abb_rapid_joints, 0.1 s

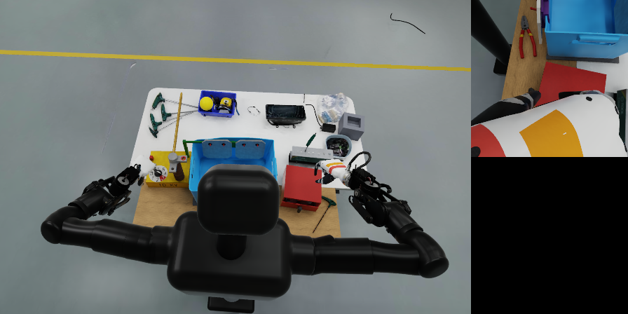R joints 68 -90 1 112 -69 8 1, 340 -311 270, -6 60 -80, 99 11 0, 21, tips -40 129 184, -44 173 202, -47 126 145, -65 132 133, -87 137 128. L joints -23 69 -34 -99 122 -9 8, 367 390 141, 0 0 -100, 92 -38 0, 73, tips 34 88 195, 36 190 206, 41 119 149, 61 124 139, 84 127 136. Camera -169 -10 1284, 50 2 -87, 6 -100 2
T_ROB_R: MoveAbsJ [67.6,-90.5,1.4,112.1,-68.5,8.3,1.4], vmax, fine, tool0;
T_ROB_R: g_MoveTo 20.6;
T_ROB_R: Set_thumb [-40.4,129.2,183.9];
T_ROB_R: Set_index [-43.9,173.0,202.5];
T_ROB_R: Set_middle [-46.5,125.7,145.0];
T_ROB_R: Set_ring [-65.0,131.7,132.8];
T_ROB_R: Set_little [-87.4,136.8,128.4];
T_ROB_L: MoveAbsJ [-22.8,69.0,-33.6,-99.2,122.4,-8.5,8.2], vmax, fine, tool0;
T_ROB_L: g_MoveTo 73.3;
T_ROB_L: Set_thumb [34.1,87.5,194.7];
T_ROB_L: Set_index [36.0,190.1,205.6];
T_ROB_L: Set_middle [41.2,119.2,149.2];
T_ROB_L: Set_ring [61.4,124.0,139.4];
T_ROB_L: Set_little [84.2,126.9,136.5];

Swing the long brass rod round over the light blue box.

T_ROB_R: g_MoveTo 27.2;
T_ROB_R: Set_thumb [-40.3,130.0,183.6];
T_ROB_R: Set_index [-44.0,172.2,202.4];
T_ROB_L: MoveAbsJ [-22.7,64.7,-32.2,-91.7,124.8,-5.6,5.6], vmax, fine, tool0;
T_ROB_L: g_MoveTo 79.6;
T_ROB_L: Set_thumb [34.2,87.7,194.7];
